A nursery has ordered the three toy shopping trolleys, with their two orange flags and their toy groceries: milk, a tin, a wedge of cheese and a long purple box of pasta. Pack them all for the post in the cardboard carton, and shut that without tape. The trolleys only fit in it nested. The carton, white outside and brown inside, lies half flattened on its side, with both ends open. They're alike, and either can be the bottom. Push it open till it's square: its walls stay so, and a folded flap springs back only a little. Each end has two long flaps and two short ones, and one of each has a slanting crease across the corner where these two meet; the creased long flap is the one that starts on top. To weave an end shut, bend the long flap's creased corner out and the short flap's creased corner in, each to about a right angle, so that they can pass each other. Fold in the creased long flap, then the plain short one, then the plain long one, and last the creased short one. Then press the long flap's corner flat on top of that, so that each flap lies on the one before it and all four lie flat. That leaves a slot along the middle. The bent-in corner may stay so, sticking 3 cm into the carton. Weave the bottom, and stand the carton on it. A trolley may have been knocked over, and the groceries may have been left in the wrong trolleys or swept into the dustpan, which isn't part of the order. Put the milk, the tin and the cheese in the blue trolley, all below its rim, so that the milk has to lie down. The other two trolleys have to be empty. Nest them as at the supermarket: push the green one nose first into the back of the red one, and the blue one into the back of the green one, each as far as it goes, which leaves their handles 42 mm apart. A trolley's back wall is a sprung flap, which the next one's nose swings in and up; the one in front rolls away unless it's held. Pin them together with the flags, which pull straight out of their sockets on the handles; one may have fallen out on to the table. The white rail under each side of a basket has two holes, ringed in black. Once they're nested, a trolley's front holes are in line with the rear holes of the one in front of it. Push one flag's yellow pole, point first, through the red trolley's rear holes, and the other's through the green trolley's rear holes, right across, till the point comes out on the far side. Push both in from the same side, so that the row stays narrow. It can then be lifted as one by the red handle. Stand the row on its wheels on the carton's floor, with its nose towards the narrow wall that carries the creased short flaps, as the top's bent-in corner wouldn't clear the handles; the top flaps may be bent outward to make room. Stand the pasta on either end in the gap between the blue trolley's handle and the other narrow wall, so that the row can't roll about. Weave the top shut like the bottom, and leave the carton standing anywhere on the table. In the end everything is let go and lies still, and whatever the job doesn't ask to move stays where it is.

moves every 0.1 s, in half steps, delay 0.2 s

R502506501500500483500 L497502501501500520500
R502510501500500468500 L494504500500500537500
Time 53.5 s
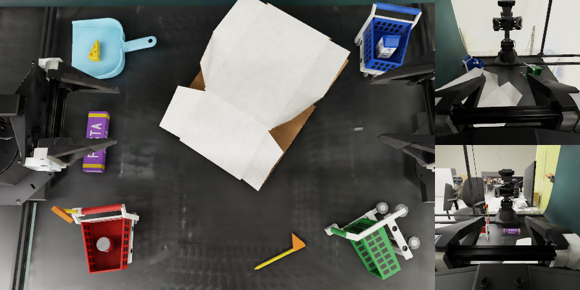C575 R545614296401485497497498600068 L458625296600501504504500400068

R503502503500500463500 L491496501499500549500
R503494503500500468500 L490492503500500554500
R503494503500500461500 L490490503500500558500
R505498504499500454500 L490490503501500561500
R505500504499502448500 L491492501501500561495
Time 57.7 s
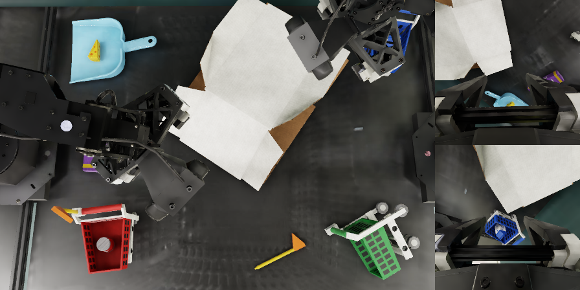C575 R548653338504599513444492583064 L473651294520595524425530441063

R505572599512464477500 L533570477526558517500
R505570601510464476500 L531570476524560516500
R510570599510462476500 L528570474523560518500
R514572598508462475500 L526570474523558518500
R513546564504476484500 L520572471523558518500
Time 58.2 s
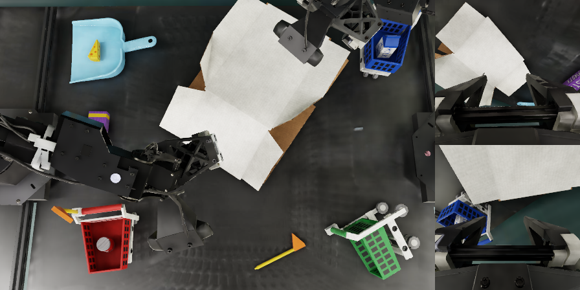C575 R548669360517596523422498563064 L482665289523592531405528486063

R510520530503490493500 L518570471523560518500
R503502508 L513570467522560520500
L511574468522558520500
L506574468522558520500
L505572467521560522500
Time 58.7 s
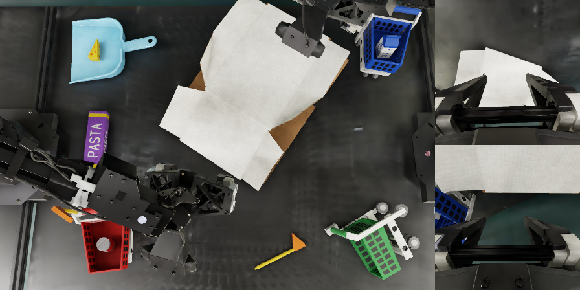C575 R550675368520594527416502554064 L488679281527590535407515534063

R503502499 L497550481516538515500
L491526494508516507500
L490510504505504504500
L488506508502502505500
L488506508
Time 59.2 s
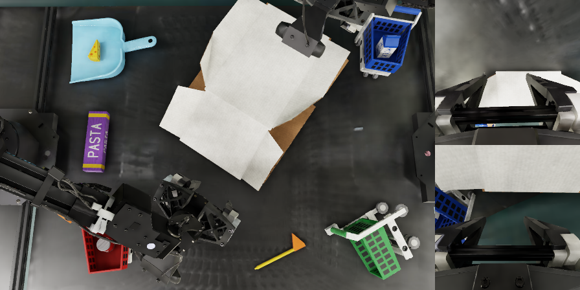C575 R550674369520594527416502554064 L490688277530589536418505556063

L488506508
L491504507
L496500505
L498500506
L497500503
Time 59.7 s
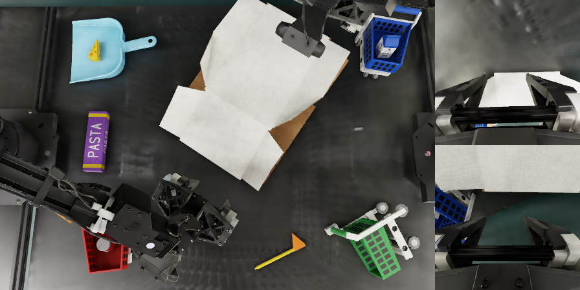C575 R550674369520594527416502554064 L489688277528589536418503557063

hold
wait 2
R503522499 L504520506501502498500
R503544497 L506542513
R503560497 L508562518500504500500
R502566494 L507570520
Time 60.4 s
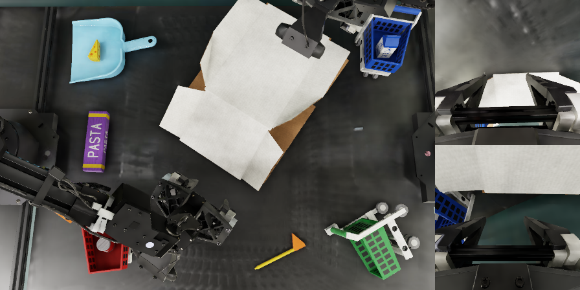C575 R550678369520594527416503554064 L489691278529589536419503559063

R496552490494500504500 L504548512
R490538481486500507500 L501524507
R484522474480500511500 L499512502
R484516470477500514500 L499508502
R485514468476502516500 L499508502
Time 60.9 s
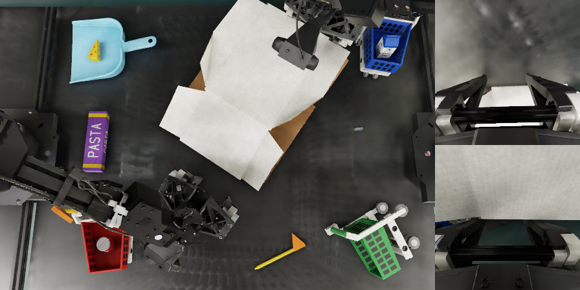C575 R548688366517596522415503552064 L490698280529589535420503560063

R484512470476504516500 L499508502
R484510470474504516500 L500506500
R484510470474504516500
R482508469482504512500
R479504468488504508500
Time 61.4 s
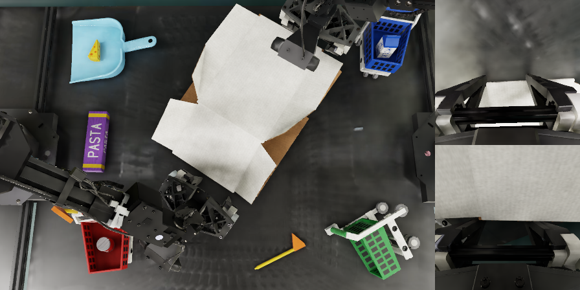C575 R544690359505600504414503552064 L490700280529589535420502559063

R477502465494500504500
R475502460
R472486463488496508500 L504498500500498500500
R463472463477490514500 L510498496500494500500
R453460457468486520500 L515500500500490500500
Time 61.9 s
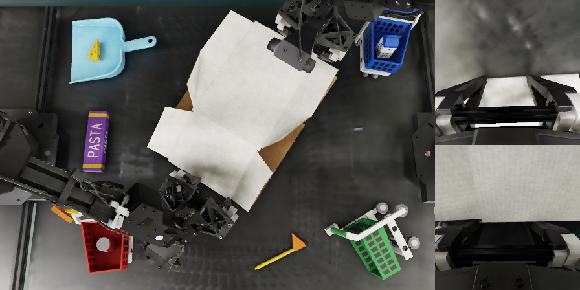C575 R541690355502600499416502554064 L490700280529589536420502559063

R446454459465484523500 L519500501501488498500
R444458456464486524500 L521502502501488498500
R446464457462488524500 L521504502500488500500
R450472454461488521500 L520502504500488500500
R453476457464488520500 L519500506498488499500
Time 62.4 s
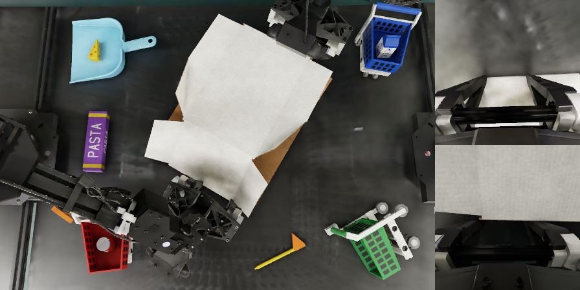C575 R533683348489596474411502545064 L492700278526589538415502553063

R464480471474492516500 L516498509501490498500
R470484473480494511500 L516496509501492498500
R472486478485494511500 L516498509500492500500
R474486479485494509500 L514496508498492499500
R477486482488496508500 L514496508498492499500
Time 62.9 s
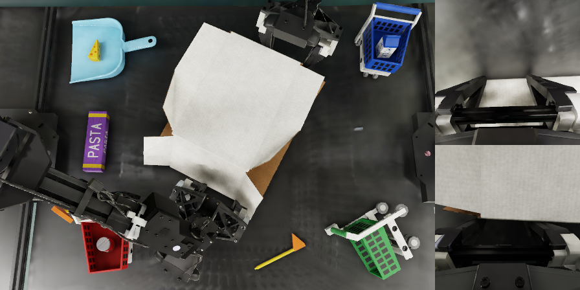C575 R527681341483588455408502538064 L494700278523589539412502548063

R480488481493498508500 L511496509
R482488480496498505500 L510496508
R483490478 L510496506
R482490475 L508496507
R485490479 L506496507
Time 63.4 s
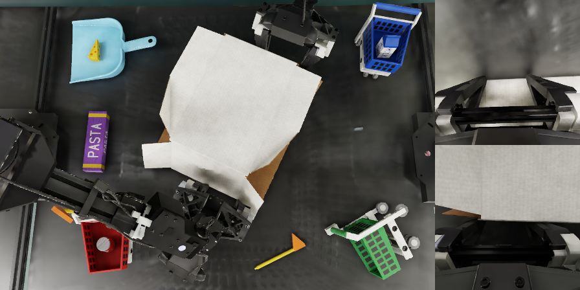C575 R525680339482585451407501537064 L495700278522589539411502546063

R487490484 L505496504
R489490489 L504496501
R491490490 L501498498
R491490490
R492490493
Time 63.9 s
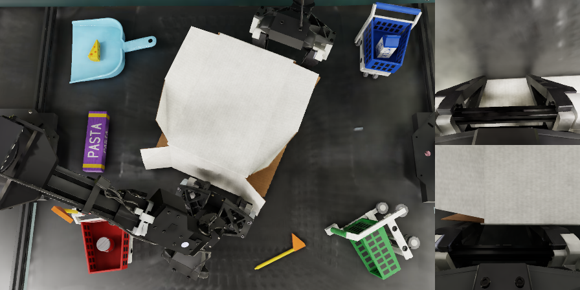C575 R524680338482585451407501536064 L496700279522589539411502545063

R493492495
R495492496
R494494498
R496494499
R496494499
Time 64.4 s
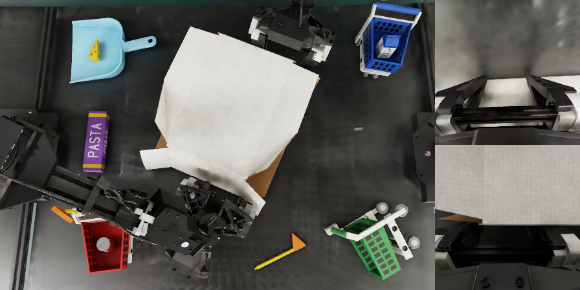C575 R523680337482585450407501537064 L496700279522589539411502545063

R498494499
hold
hold
hold
hold
